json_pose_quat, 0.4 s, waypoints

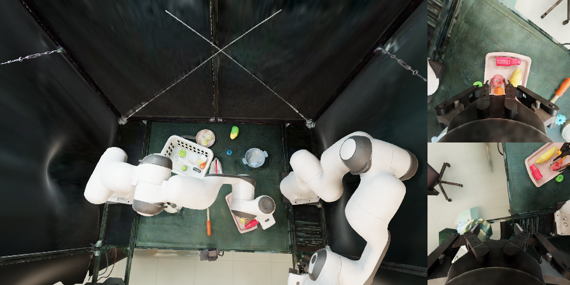R -421 -372 221, 0 0 -100, 98 -19 0, 85. L -136 -221 80, -1 1 -100, -48 88 1, 28. Camera -232 -28 1377, 35 1 -94, 0 -100 -1
{"right": {"position": [-0.421, -0.372, 0.221], "rotation": [0.002, 0.773, 0.634, 0.001], "gripper": 0.085}, "left": {"position": [-0.136, -0.221, 0.080], "rotation": [0.002, 0.248, -0.969, -0.005], "gripper": 0.028}}

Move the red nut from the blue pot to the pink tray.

{"left": {"position": [-0.134, -0.219, 0.034], "rotation": [-0.002, 0.198, -0.980, -0.005], "gripper": 0.000}}
